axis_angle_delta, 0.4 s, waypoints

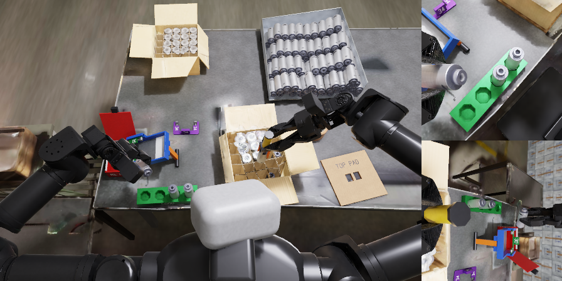R 398 -132 288, -12 78 -61, 99 15 0, 22. L 355 272 187, 8 -28 -96, -69 68 -25, 32. Camera -38 29 1153, 46 2 -89, 1 -100 -1

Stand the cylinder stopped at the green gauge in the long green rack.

right position: 0.0 0.1 0.4; rotation: 0.97 -0.20 0.13 0.5; gripper: 0.0
left position: -3.8 -1.5 0.2; rotation: -0.48 0.47 0.74 28.0; gripper: 0.0
